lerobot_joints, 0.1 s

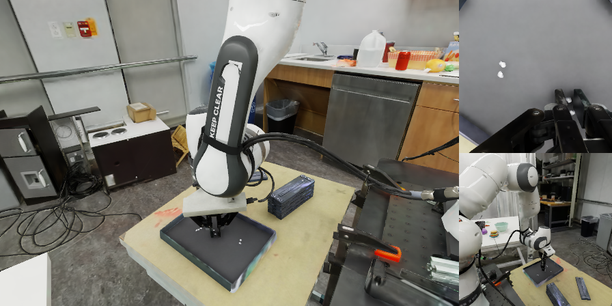R joints 19 49 -2 -121 10 170 58, 507 142 -93, 0 0 -100, 76 65 0, 15. Camera 180 489 398, 54 -70 -47, -81 -59 -4
{"j1.pos": 19.1, "j2.pos": 49.4, "j3.pos": -1.9, "j4.pos": -120.9, "j5.pos": 10.5, "j6.pos": 170.1, "j7.pos": 57.5, "grip.pos": 17}

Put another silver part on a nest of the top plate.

{"j1.pos": 19.3, "j2.pos": 49.6, "j3.pos": -2.0, "j4.pos": -120.8, "j5.pos": 10.4, "j6.pos": 170.1, "j7.pos": 57.5, "grip.pos": 16}
